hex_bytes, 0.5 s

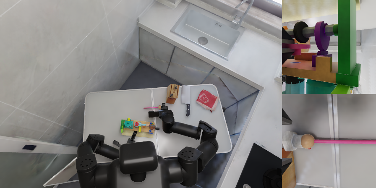R 187 1315 369, 6 87 50, -9 -49 87, 59. L -43 1280 179, 39 2 92, 3 -100 1, 8. Camera 1373, 0 93 35, 100 0 0

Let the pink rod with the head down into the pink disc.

80C8038F87FC7FC80C750800800800800800800F21
